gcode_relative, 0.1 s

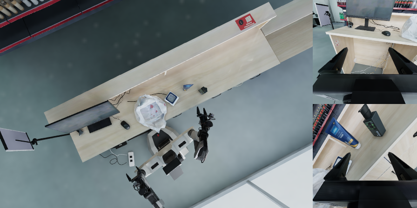R 188 -519 94, 82 -51 -26, -54 -55 -64, 95. L 119 339 61, 100 0 6, -1 -100 6, 106. Camera 374 -134 1548, 7 -6 -100, -61 -79 0

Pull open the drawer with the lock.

T1 G91 G1 X0.7 Y-13.4 Z-4.0 A1.3 B-0.9 C-0.9 S83.4
